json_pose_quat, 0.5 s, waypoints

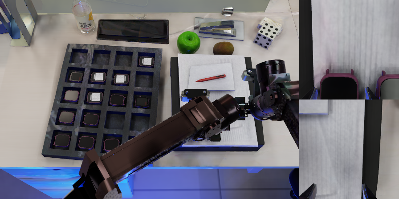R 354 -271 123, 29 5 -96, 0 -100 -5, 49. L 309 -116 92, 30 2 -95, -1 -100 -2, 49. Camera 1 0 914, 45 0 -90, 0 -100 -1
{"right": {"position": [0.354, -0.271, 0.123], "rotation": [0.023, -0.989, 0.002, -0.144], "gripper": 0.049}, "left": {"position": [0.309, -0.116, 0.092], "rotation": [0.009, -0.988, 0.004, -0.153], "gripper": 0.049}}

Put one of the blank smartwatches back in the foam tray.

{"right": {"position": [0.356, -0.270, 0.124], "rotation": [0.026, -0.989, -0.001, -0.148]}, "left": {"position": [0.291, -0.118, 0.148], "rotation": [-0.030, -0.984, 0.014, -0.172]}}
